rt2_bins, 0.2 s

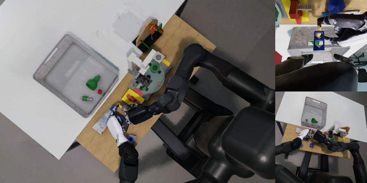R 416 139 202, 63 10 -77, -6 100 7, 43, tips -30 92 161, -35 152 177, -32 94 110, -52 98 108, -68 101 103. L 436 147 111, 7 -89 -45, 100 5 5, 45, tips -7 106 161, -6 173 167, 9 105 109, 27 109 111, 48 115 108. Camera 356 140 1351, 6 -8 -99, -81 -59 0

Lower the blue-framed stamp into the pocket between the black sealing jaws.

0 133 127 120 126 129 126 48 128 128 128 128 128 128 128 128 128 128 128 128 128 128 128 128 128 128 128 128 128 255 128 128 128 128 128 128 128 128 128 128 128 128 128 128 128
